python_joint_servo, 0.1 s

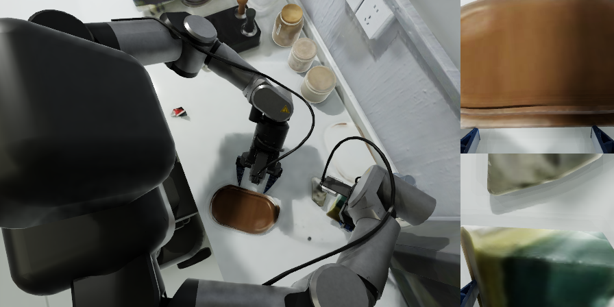R joints -86 -48 89 -57 88 -69 -4, 510 -265 45, 7 -11 -99, 82 57 0, 85. L joints -65 23 -67 -63 -66 -68 2, 277 -91 13, -46 -58 -67, -78 62 0, 77. Camera 174 -158 825, 9 23 -97, 93 -37 0
right.servo_j([-1.494, -0.838, 1.560, -0.988, 1.543, -1.203, -0.067])
right.gripper.move(0.085)
left.servo_j([-1.140, 0.401, -1.174, -1.103, -1.160, -1.193, 0.041])
left.gripper.move(0.077)

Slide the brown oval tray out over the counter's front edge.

right.gripper.move(0.044)
left.servo_j([-1.148, 0.383, -1.176, -1.082, -1.158, -1.204, 0.053])
left.gripper.move(0.076)
